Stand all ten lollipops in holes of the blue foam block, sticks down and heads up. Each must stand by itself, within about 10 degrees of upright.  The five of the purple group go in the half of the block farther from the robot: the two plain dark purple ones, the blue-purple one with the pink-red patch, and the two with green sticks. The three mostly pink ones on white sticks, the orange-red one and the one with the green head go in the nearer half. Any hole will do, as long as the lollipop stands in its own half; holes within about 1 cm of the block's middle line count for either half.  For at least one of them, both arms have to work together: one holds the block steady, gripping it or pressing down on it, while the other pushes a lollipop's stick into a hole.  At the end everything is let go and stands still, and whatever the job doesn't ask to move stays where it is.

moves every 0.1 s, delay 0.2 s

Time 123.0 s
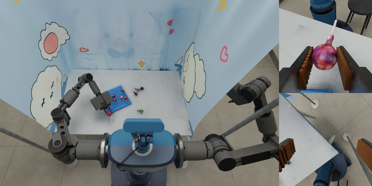C560 R627716366499595530571522433069 L448783367544566439412521458025

L500500501523534468490
L500500500523534469490
L500500500523534469490
L500500500523534468490
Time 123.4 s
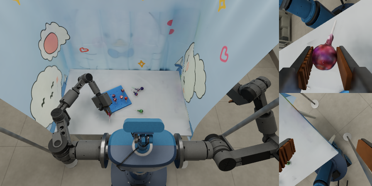C560 R627716366499595530571522433069 L448783367544566439429567521025

L500500500512519482490
L500500500502503497490
hold
hold
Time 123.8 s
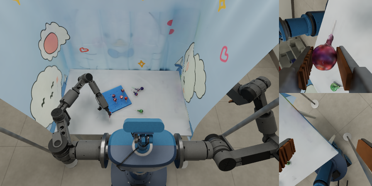C560 R627716366499595530571522433069 L448783367544565439470575558025

hold
hold
L499503510505499499490
L495508536519498495490
L486510565533497493490
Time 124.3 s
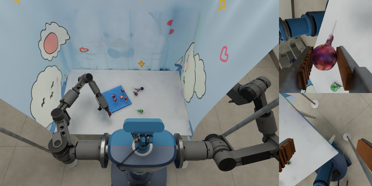C560 R627716366499595530571522433069 L448784368545566440470575559025

L477505581539497494490
L473497577537499497490
L479494551525499500490
L491496520510499500490
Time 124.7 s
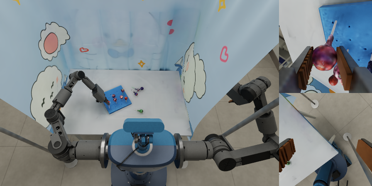C560 R627716366499595530571522433069 L442787395553582477473541587025

L498499504
hold
hold
hold
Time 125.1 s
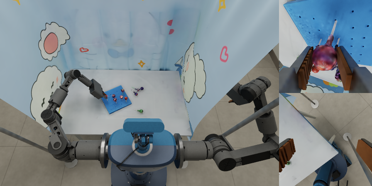C560 R627716366499595530571522433069 L438785404553584490473528592025

hold
L500501499
L500502498
L500502499
L500502499
L500502498
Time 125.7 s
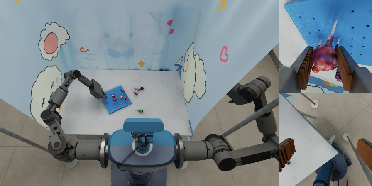C560 R627716366499595530571522433069 L438785404553584491473527592025

L500502498
hold
L500501500
L501502500
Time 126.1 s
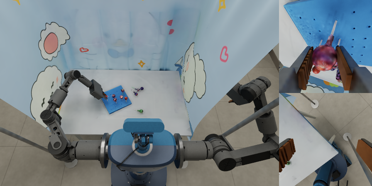C560 R627716366499595530571522433069 L438786404553584491473527592025

L501502500
L501502500
L502502500
L502503500
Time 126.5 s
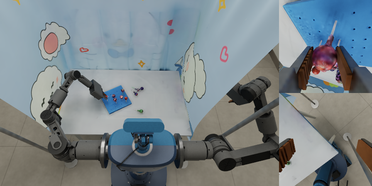C560 R627716366499595530571522433069 L438787404553584491473527592025

L501503500
L501502500
L502502500
L502502500
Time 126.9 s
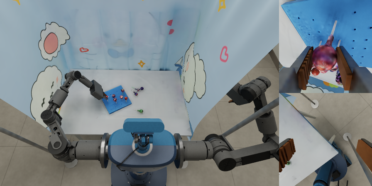C560 R627716366499595530571522433069 L439787404553584491473527592025

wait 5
L500501500
L500502500
L501502500
L501502501
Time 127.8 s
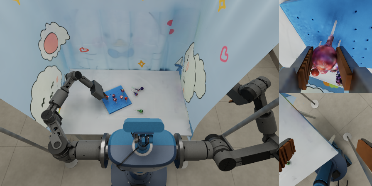C560 R627716366499595530571522433069 L439788404553584491473527592025

L501502501
L501502500
L501502500
L501502500
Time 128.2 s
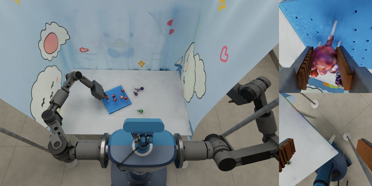C560 R627716366499595530571522433069 L440789404553584491473527592025

L501502500
L501502500
L500502500
L500503500
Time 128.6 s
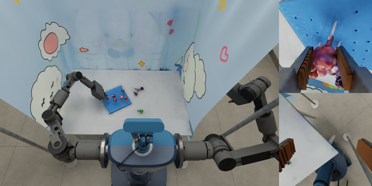C560 R627716366499595530571522433069 L440790404553584491473527592025

L500503500
L500502500
hold
hold
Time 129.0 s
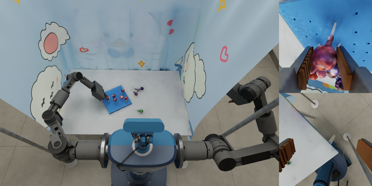C560 R627716366499595530571522433069 L440791404553584491473527592025

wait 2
L500502500
L500503500
L500503500
L500503500
L500502500500500500514
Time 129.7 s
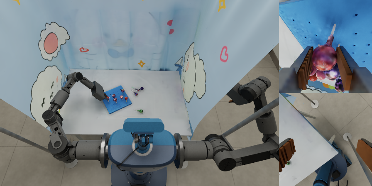C560 R627716366499595530571522433069 L440792404553584491473527592025

L500501500500500500512
hold
hold
hold
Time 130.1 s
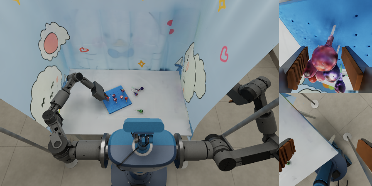C560 R627716366499595530571522433069 L440792404553584491473527592037

hold
L500492500
L500484500
L500473500
L500466500
L500471500
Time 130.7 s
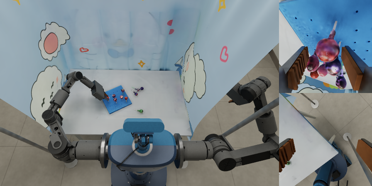C560 R627716366499595530571522433069 L440788404553584490473527592036

L501477500
L500487500512520498500
L500497501525540496500
L500500500528544495500
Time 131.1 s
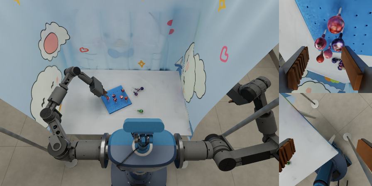C560 R627716366499595530571522433069 L440777404553584491480523595036

L500500500528544495500
L500500500527544495500
L500500500527544495500
L500500500528544495500
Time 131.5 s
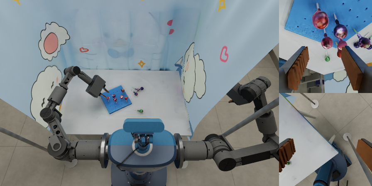C560 R627716366499595530571522433069 L440776404553584491546481587036

L500500500528544495500
L500500500515524498500
L500500500502504500500
hold
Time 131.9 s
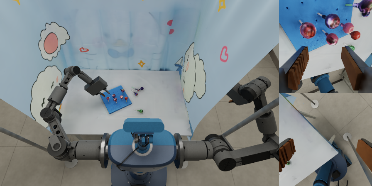C560 R627716366499595530571522433069 L441776404553584490582452530036

hold
hold
L503501501501500501500
L510504505502501504500
L520508510504502508500
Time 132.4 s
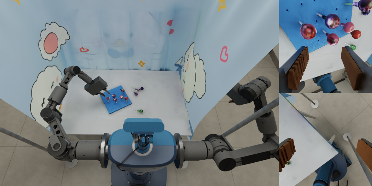C560 R627716366499595530571522433069 L441776404553584490583452528036

L529509514506503512500
L537509517508503514500
L544508518511504515500
L547505517513504515500
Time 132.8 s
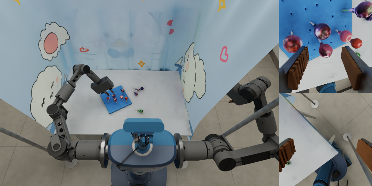C560 R627716366499595530571522433069 L450780409540591495590462523036

L550500516514504514500
L550497513515505513500
L548496509515505511500
L542494506513504508500
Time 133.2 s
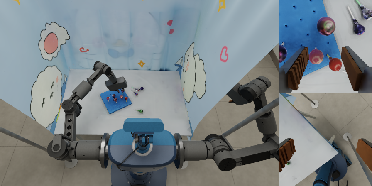C560 R627716366499595530571522433069 L470782416520597512597479513036

L532494503510503505500
L519496501506502503500
L507498500
hold
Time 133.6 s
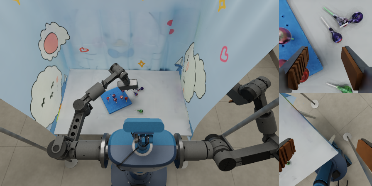C560 R627716366499595530571522433069 L485779418511595528599488505036

hold
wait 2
L505512502502500501500
L516535505506501502500
L527550503509504503500
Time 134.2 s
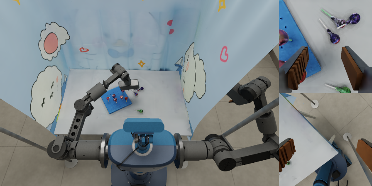C560 R627716366499595530571522433069 L486780419510595530599488504036

L525540499508505502500
L512517498503502500500
L502503500
hold
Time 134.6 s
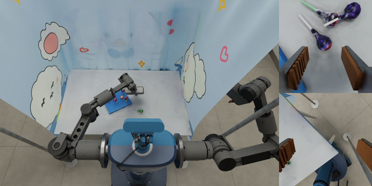C560 R627716366499595530571522433069 L495795420509592539600491499036

hold
hold
L500504501504503503500
L499508502508506505500
L500510502509507506500
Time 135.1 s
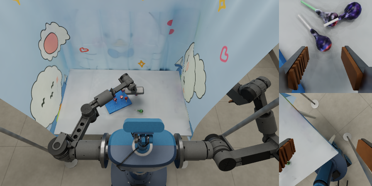C560 R627716366499595530571522433069 L495796420508591540600492498036

L500510503509506506500
L501511503505504503500
L501513504
L501510503
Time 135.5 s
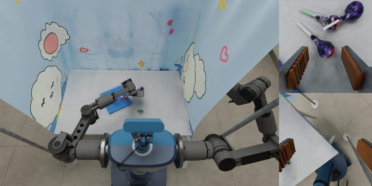C560 R627716366499595530571522433069 L495799421506586551599500489036

L501507502
L501508502
L500507502
L500505502
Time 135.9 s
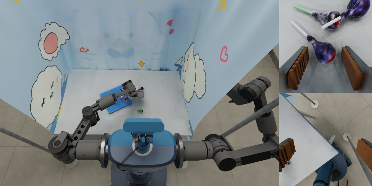C560 R627716366499595530571522433069 L495804423506586551599500489036

L500504501
L501503500
L500501500500500500474
L500500500500500500474
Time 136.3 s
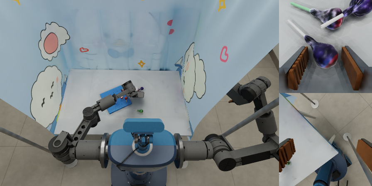C560 R627716366499595530571522433069 L495806423506586551599500489036

L500500500500500500485
L500500500500500500485
L500500500500500500485
L500494501
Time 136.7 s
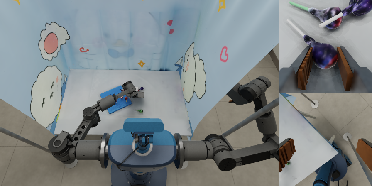C560 R627716366499595530571522433069 L496806423506586551599500489025

L499487501
L499472501
L499460501
L500455501
L500455500
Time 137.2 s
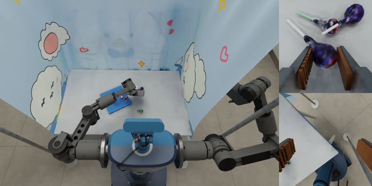C560 R627716366499595530571522433069 L496798423506586551599500489025

L500476500
L500494500
hold
hold
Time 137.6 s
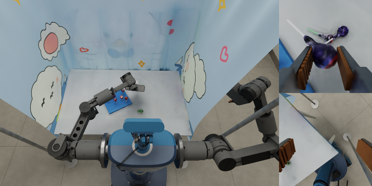C560 R627716366499595530571522433069 L496784424506586551599500489025

hold
L497501500499499500490
L487502500495496498490
L476501500490494496490
L469499500486492494490
L466495498483490491490
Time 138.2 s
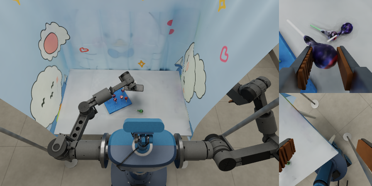C560 R627716366499595530571522433069 L492785423506589546600497492025

L466490496482489488490
L471484495483490486490
L475477497484492485490
L479473498487493484490
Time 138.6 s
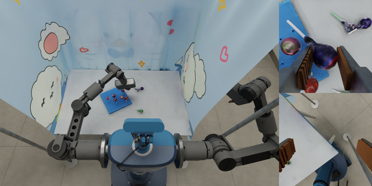C560 R627716366499595530571522433069 L478782422515596524598483509025

L483473499490494485490
L487477500493497488490
L493485500496498493490
L498494500499499497490
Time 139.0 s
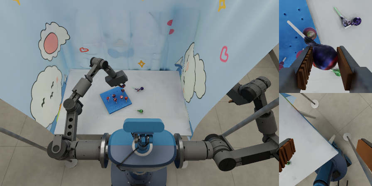C560 R627716366499595530571522433069 L470771421534594509591465522025

hold
hold
hold
hold
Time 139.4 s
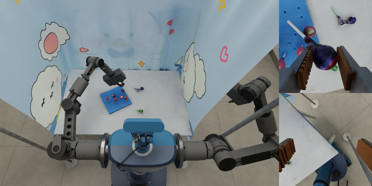C560 R627716366499595530571522433069 L469768421538592507589461523025

L498503499498499498490
L492511500495497491490
L483520501492494483490
L471526502490489478490
L462527503490485477490
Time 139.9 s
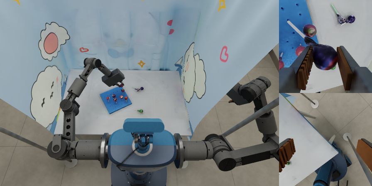C560 R627716366499595530571522433069 L467771421547588504584454528025

L454526503492483478490
L451524503493482481490
L457518503494484486490
L472511501497490492490
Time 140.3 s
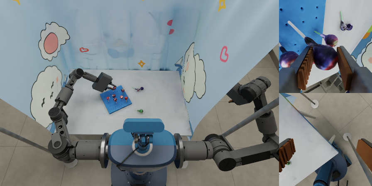C560 R627716366499595530571522433069 L451782422572569507557436551025

L489504500499496497490
L498501500
hold
hold
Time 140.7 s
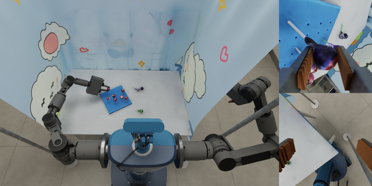C560 R627716366499595530571522433069 L441786423578562513543433560025

hold
L499501500499499498490
L499501500498499497490
L498502499498498496490
L499501499499498496490
hold
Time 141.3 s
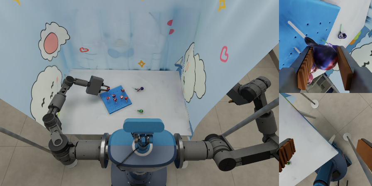C560 R627716366499595530571522433069 L441786423579559513540432562025

hold
hold
hold
L501501500
